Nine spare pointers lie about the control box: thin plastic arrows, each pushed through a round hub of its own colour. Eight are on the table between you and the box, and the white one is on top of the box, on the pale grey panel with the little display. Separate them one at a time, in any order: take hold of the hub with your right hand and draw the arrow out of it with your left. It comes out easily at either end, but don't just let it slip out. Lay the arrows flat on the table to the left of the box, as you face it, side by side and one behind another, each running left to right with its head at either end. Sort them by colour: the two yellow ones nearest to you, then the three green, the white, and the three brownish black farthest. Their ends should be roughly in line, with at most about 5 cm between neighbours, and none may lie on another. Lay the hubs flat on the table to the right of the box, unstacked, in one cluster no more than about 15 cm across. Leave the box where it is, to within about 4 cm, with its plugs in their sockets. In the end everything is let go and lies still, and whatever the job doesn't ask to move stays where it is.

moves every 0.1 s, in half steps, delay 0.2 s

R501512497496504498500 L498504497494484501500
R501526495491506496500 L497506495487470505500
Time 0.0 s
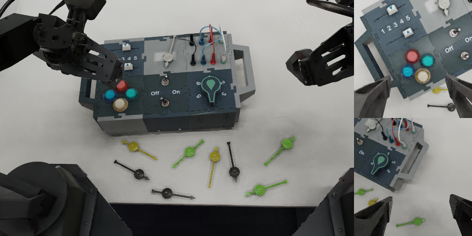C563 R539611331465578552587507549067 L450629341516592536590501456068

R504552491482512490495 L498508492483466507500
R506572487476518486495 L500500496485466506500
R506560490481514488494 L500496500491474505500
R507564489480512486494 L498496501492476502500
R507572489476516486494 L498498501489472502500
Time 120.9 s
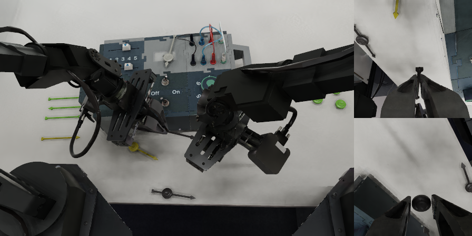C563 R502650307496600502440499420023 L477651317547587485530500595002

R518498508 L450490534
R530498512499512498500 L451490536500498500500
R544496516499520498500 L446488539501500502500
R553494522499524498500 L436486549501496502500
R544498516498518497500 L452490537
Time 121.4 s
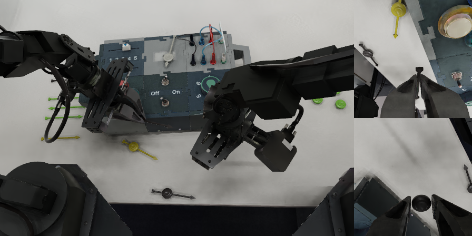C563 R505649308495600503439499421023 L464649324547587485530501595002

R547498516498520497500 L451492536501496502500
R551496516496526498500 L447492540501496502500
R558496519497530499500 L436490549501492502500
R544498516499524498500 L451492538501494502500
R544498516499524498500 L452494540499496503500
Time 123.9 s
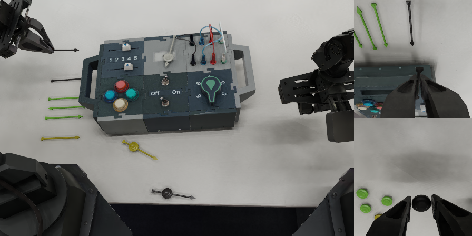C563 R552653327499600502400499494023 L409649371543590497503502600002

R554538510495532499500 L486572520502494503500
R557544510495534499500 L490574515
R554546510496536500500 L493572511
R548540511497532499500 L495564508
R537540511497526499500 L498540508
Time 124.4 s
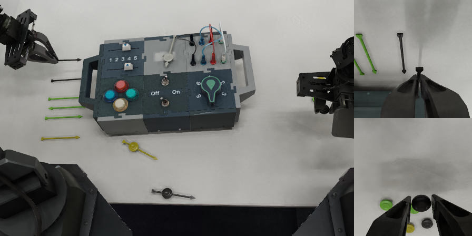C563 R561660330500600500401500514023 L405663374542591498498503600002

R527540507497520499500 L497522506
R520536507498516501500 L497510506
R518530503498514501500 L497504506
R514526501498512501500 L497502506
R511522498497510499500 L496500509
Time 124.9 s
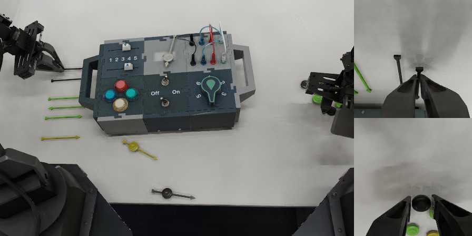C563 R568669333500600500405500531023 L405673374542591498498503600002

R509518499499508498500 L498500508
R505518497 L496500509
R505518497 L497500506
R504520495 L498500508
R502516496 L497500506
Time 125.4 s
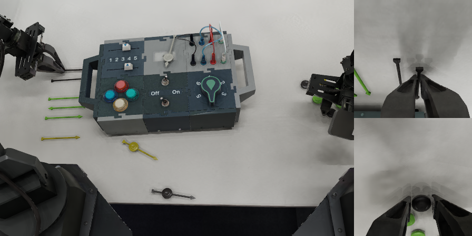C563 R570672334500600500406500535023 L405674374542591498498503600002

R503512498 L497498506
R502508496 L497496506
R504506495 L497496506
R504504495 L498496508
R504504495 L497496506
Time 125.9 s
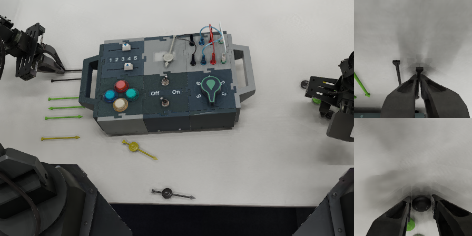C563 R570674334500600500406500535023 L405675374541591499498502600002

R503502498 L499496505
R502502496 L498496504
L498496504
hold
L499498503
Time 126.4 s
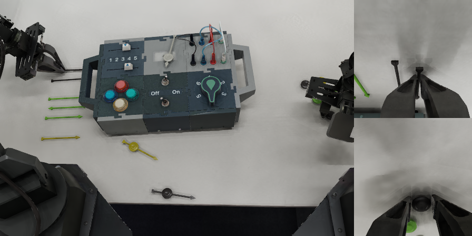C563 R570675333500600499407500536023 L405675374541591499498502600002

L499498503
R500498500500500500514 L499496503501500502514
R500496500500500500511 L500496500500500500513
R500486500500500500505 L500484500500500500508
R500474500 L501474502
R481460495501504502506 L510452489501502502525
R464454486501506502507 L519432477501502502525
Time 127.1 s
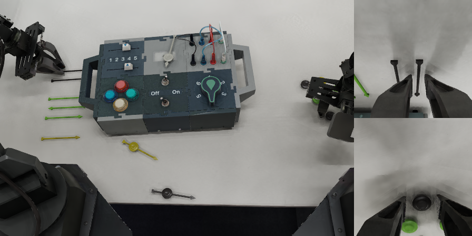C563 R570674333500600498407501536034 L405674375541591499499502600014

R442462476498514501500 L534432459500504500514
R430476467497520502500 L545442446499508498500
R426484465497522502500 L550450443497508499500
R425488463497522502500 L552454439497510499500
R424490461497524502500 L553456436497510499500
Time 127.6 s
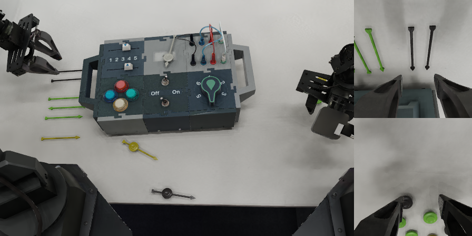C563 R561666330499600498412500548040 L409662369541591500501500600039

R426492465497524502500 L553460436497510499500
R426492465497524502500 L555462435499510498500
R427492462497524502500 L556466430497510499500
R426492465498524504500 L554468431497508499500
R423490469498524504500 L556472430497510499500
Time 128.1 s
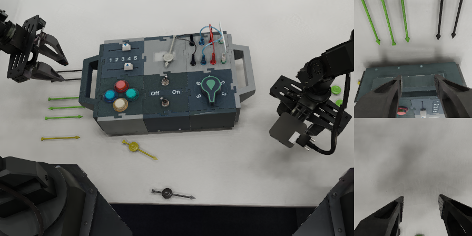C563 R545665322497600496426501567040 L418652357541591498507500600039

R422490470499524505500 L555476428496510498500
R422490470500524504500 L553478429495508499500
R420490471500524504500 L552480435495508499500
R416490468500524504500 L548484439496508500500
R422492470498522504500 L541488443496506500500
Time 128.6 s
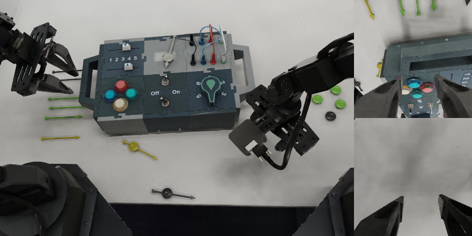C563 R530663315494600495442501582040 L429645344541591496513499599039

R422492470498524504500 L531494454495504499500
R419492469499526505500 L525500464495504499500
R420492471500524504500 L519502470495502499500
R419492469500524504500 L515504477495502499500
R418490467500524504500 L510506482495502499500
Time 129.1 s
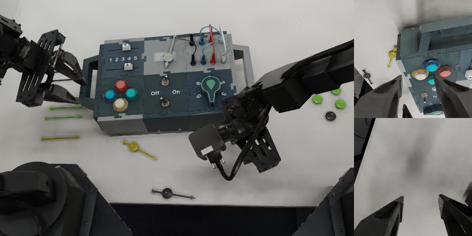C563 R514662308491599495462502593040 L435641336540591495517498599039

R421490468501522506500 L508508486493500500500
R421490468501522506500 L506508487493500500500
R415490466501524506500 L507508489495502499500
R418490467501522506500 L507508489495502499500
R418490467501522506500 L506508490
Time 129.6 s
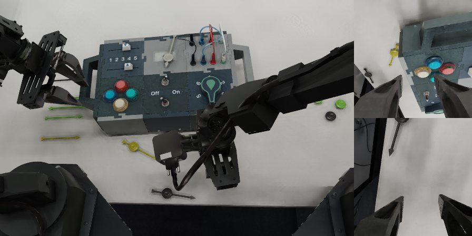C563 R498661301488599496484502599040 L436641335540591495517498599039

R421490468501522506500 L505506492
R424488470501518506500 L502504496
R445492477501512506500
R452496482501510506500
R458500483503510505500
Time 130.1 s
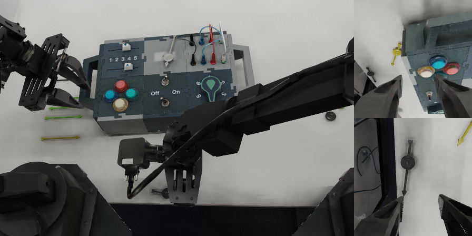C563 R484660295486599499504502600040 L436641333541591493518500598039

R456500484503508505500
R460498484501504506500
R465496488501504506500
R472494491501502506500
R477498493501502506500
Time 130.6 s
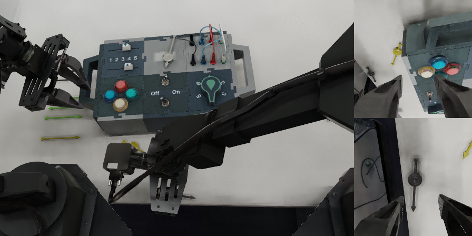C563 R478662293486599500512501599040 L436642333541591493518500598039

R482502492501502506500
R483504494501502506500
R484506493501502506500
R485502495
R486498492
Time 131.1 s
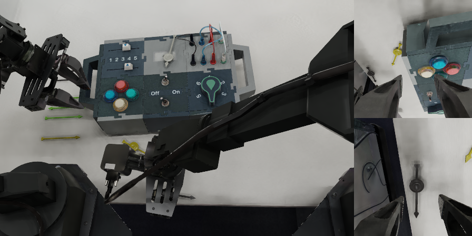C563 R476664292485599501517501599040 L436641333541591493518500598039

R489494493
R489492493
R489492493
R489492493
R490494494
R491494496
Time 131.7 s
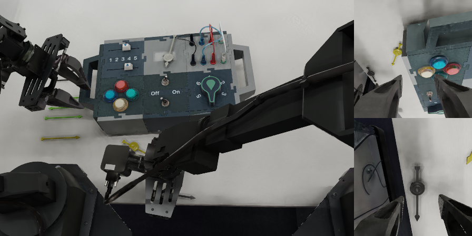C563 R476665292484599501518501598040 L436641333541591493518500598039

R493494500
R494494501
R496496500
R497494502
R498496501
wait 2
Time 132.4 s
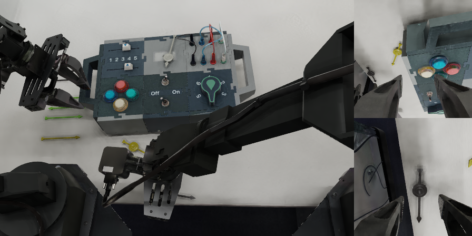C563 R475664291483599502517501599040 L436641333541591493518500598039

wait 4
R503510501
R501518502
R506540499
R515560498
R517558497
R520552498
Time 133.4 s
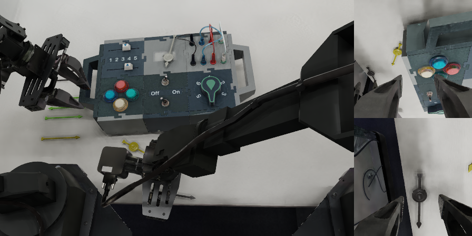C563 R473666292480598502517501599040 L436641333541591493518500598039

R517540497
R517532497
R517526497
R518524499499500494500
R518522499499500494495
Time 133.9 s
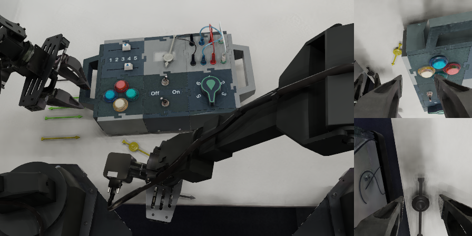C563 R474672292480598502517501599040 L436641333541591493518500598039

R516518500499500494495
R515516498500500496494
R515514498500500496494
R515514498500500496494
R517514497499500494494
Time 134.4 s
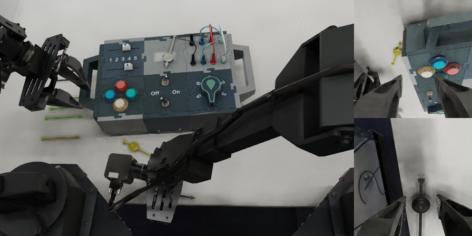C563 R474673292480598502517501599033 L436641333541591493518500598039

R512512497500500496494
R509508499500500496494
R504504500499500498494
R502502499499500498494
R502502499499500498494
